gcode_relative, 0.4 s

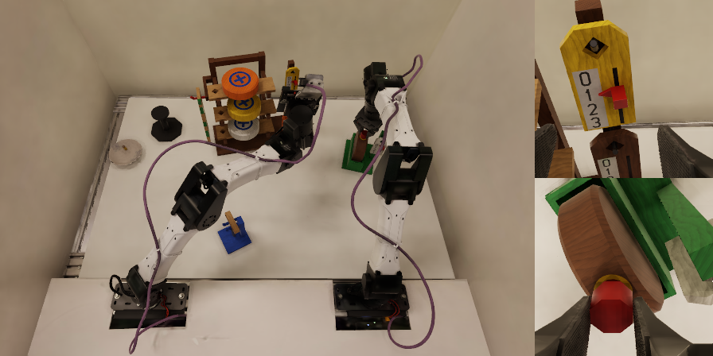R 492 -337 140, 28 -27 -92, -70 -71 0, 23. L 524 -96 287, 99 4 13, 5 -99 -11, 60. Camera -166 -8 964, 50 -1 -86, 0 -100 1

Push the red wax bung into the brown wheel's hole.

T1 G91 G1 X0.0 Y0.0 Z-2.8 A0.0 B0.2 C0.0 S0.0
T2 G91 G1 X0.0 Y0.0 Z0.0 A0.0 B0.0 C0.0 S60.0
